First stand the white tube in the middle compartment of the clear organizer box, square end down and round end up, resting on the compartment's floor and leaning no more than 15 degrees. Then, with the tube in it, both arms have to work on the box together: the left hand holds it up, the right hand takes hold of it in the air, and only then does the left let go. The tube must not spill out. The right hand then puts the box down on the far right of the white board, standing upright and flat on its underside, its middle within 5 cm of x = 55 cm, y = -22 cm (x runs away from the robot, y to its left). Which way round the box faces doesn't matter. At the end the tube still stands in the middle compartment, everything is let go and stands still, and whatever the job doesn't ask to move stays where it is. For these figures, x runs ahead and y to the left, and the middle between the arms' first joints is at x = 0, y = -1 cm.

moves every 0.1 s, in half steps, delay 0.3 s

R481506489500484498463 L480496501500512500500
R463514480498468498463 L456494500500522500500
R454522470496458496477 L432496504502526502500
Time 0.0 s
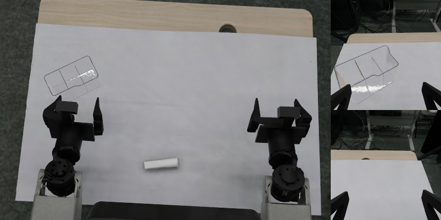C576 R567778326502536593600500497089e555766167 L448782329508541591600501491089e442765171

R458520468498460494500 L430502504502526504500
R456520468498460494500 L442512501500528502500
R450522467498458494500 L442514501500528502500
R450524469498458494500 L440518503500528502500
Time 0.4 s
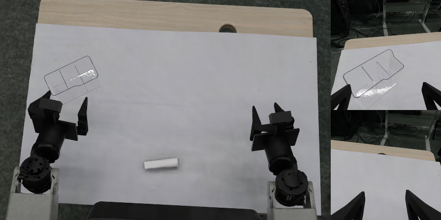C576 R559780323483537591598500518050e565765165 L441779330522539590597500476089e430764173

R454524468498460496500 L438522503498528502500
R454526466498460496500 L444526505498526502500
R452526468498460496500 L444524507500526502500
R454528470498460494500 L448526507502528500500
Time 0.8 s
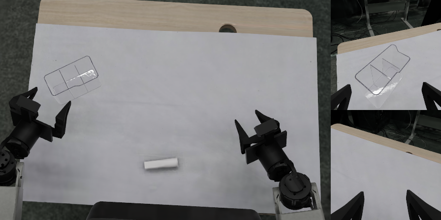C576 R548782317458538582589498546051e580761163 L432782331541538583590499456089e412761177

R457524474500460494500 L448528509502526502500
R459522476500460494500 L452530511500526502500
R459524476500460494500 L458532510500526500500
R461526478500460496500 L463534512502526500500
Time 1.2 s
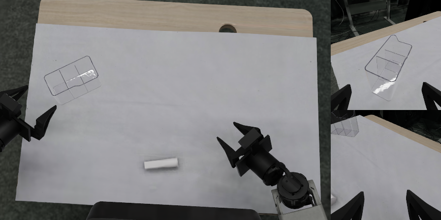C576 R536788309437540566572499569051e592759166 L423787332557537573579499439089e399757183

R463526480500460496500 L470536510500528500500
R467528484500460494500 L478534509500528500500
R469526486502460494500 L481532513502526502500
R473526489502462496500 L489532515502526500500
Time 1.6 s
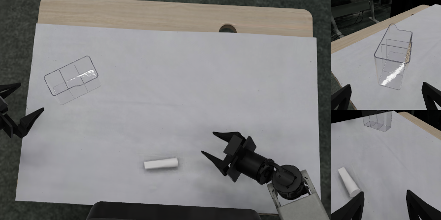C576 R527792303423542548553499585051e601758173 L417792333569536563567500426089e390755192

R478526493500464496500 L499532510502524500500
R490518501500478496500 L497518510502514500500
R494514504502480496500 L494506506
R492518498502476496500 L496502500
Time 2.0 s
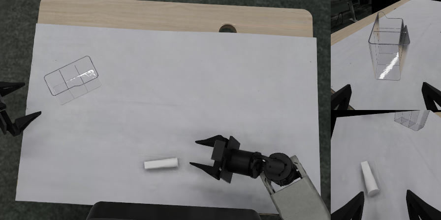C576 R518797298413543524526500596051e607759185 L415800335581535547551500414089e385754204

R488522495500476496500 L498502496
R496510508502486498500 L498504496
R500508508502488498500 L498504496
R498512502502486498500
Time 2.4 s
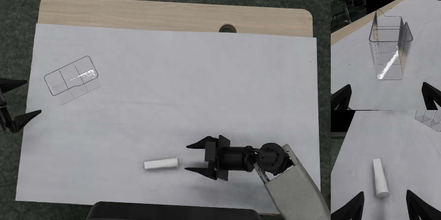C576 R514801295411545505506501600051e608761194 L415802336584534543545501411089e385755208

R496516498500482498500
R498514502500484498500
R498514506502484498500
R500508506502490498500
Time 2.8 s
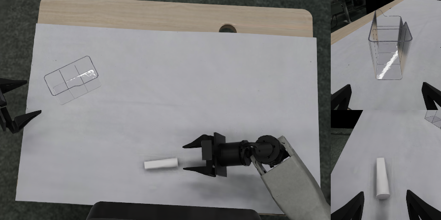C576 R513803295411546498498500600051e608761199 L415802336584534543545501411089e385755208

R500504506
R502500504
R504502502
R504502502
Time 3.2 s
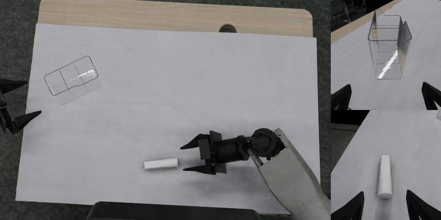C576 R512805295412546489488500599051e608762205 L415802336584534542545501411089e385755208

hold
R492518498
R484530497
R478532495500502500500
R480524497
R488514499
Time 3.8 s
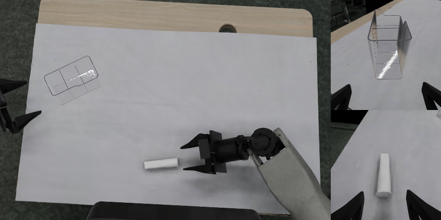C576 R512807295413547489488500599051e608762205 L415802336584534542545501411089e385755208

R494514498
R494514498
R494516498
R494516500
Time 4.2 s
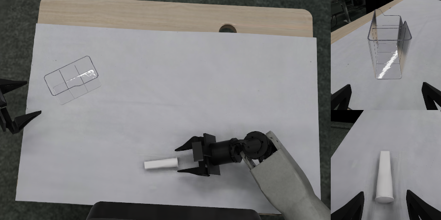C576 R508812294412547490488500599051e605764205 L415802336584534542545501411089e385755208

R494514500
R494514500
R496506502
hold
